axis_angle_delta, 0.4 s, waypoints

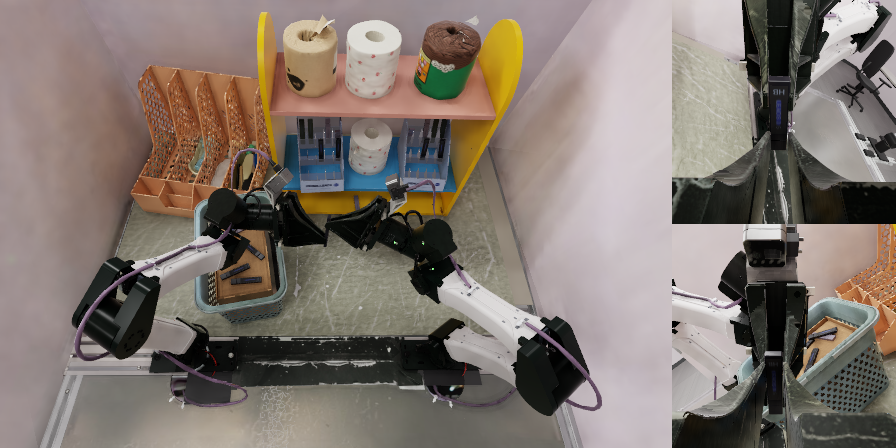R 204 -28 313, 36 90 25, 83 -18 -53, 13. L 190 -2 281, -13 -98 13, -82 18 54, 13. Camera -178 -8 951, 51 -3 -86, -1 -100 3

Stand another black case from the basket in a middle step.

right position: -0.2 -0.8 -0.2; rotation: 0.23 -0.57 -0.79 0.8; gripper: 0.0
left position: 0.1 0.9 -0.3; rotation: 0.23 0.07 0.97 1.9; gripper: 3.0
